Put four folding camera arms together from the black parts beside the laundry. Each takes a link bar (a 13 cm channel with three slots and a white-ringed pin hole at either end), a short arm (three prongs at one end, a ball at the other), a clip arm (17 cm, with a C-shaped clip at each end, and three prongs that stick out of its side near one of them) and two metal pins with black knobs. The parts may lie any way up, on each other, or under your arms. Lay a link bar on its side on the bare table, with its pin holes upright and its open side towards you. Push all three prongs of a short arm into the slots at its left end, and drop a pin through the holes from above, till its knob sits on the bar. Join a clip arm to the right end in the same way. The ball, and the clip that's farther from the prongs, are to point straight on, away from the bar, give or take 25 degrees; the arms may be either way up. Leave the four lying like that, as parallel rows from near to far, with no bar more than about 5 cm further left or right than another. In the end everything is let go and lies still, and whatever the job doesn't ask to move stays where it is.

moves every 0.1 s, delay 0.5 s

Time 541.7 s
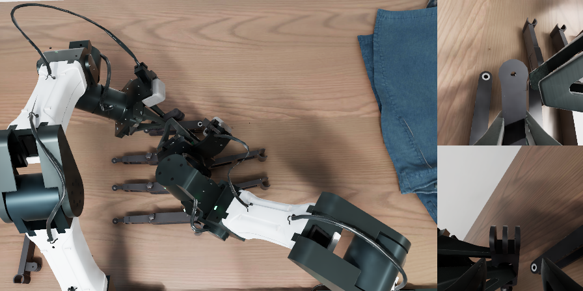C570 R474694331472534590554583485040 L467696336578562491508477403013

R499493504500488489500 L461522508507504518490
R497490504501486489500 L458525508507505520490
R497487505501488491500 L462523507506504519490
R497485506501487492520 L459526506505504520490
R495482507502486492520 L457530504504505521490
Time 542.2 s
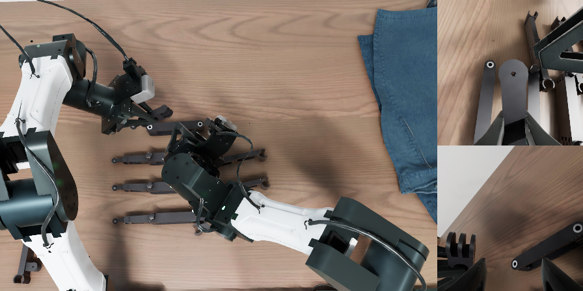C570 R478696330473541587568572487040 L460693336573568493510480403013

R494478507503487494509 L461528502502504518490
R493477508503485493500 L466535497499506519490
R493479508502483491500 L470542494498508521490
R494479509502481490500 L479543495497506518490
R493480509503479490500 L488540497496503513490
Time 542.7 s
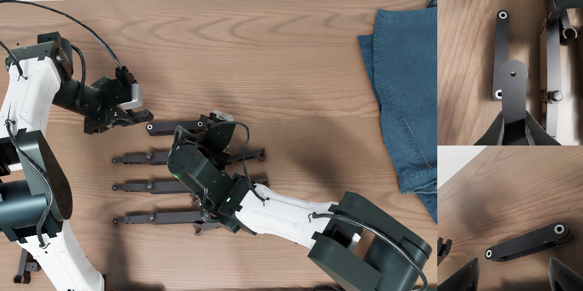C570 R480701331469550581581558495055 L449699339558582498508492401013

R492480508503478491500 L497534498496501508490
R491482508503477491500 L504533496495501505490
R491483508503476491500 L505532497494499504490
R492485508503475491500 L505531499495498503490
R492489507503474492500 L502527498495497503490
